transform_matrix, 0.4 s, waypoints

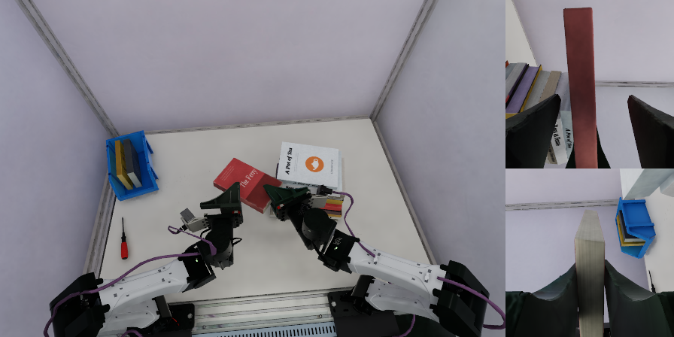R 277 -46 275, 94 35 -6, -5 -3 -100, 21. L 273 51 282, 100 -3 -1, 1 0 100, 64. Camera -101 14 976, 54 -2 -84, -7 -100 -2
right matrix: 0.348 -0.050 0.936 0.277 -0.937 -0.031 0.347 -0.046 0.012 -0.998 -0.058 0.275; gripper: 0.021
left matrix: 0.028 0.007 1.000 0.273 1.000 0.001 -0.028 0.051 -0.001 1.000 -0.007 0.282; gripper: 0.064

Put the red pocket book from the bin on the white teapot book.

right matrix: 0.346 -0.032 0.938 0.277 -0.938 -0.005 0.346 -0.046 -0.006 -0.999 -0.032 0.283; gripper: 0.000
left matrix: 0.029 0.011 1.000 0.247 1.000 -0.005 -0.029 0.084 0.005 1.000 -0.011 0.282; gripper: 0.065
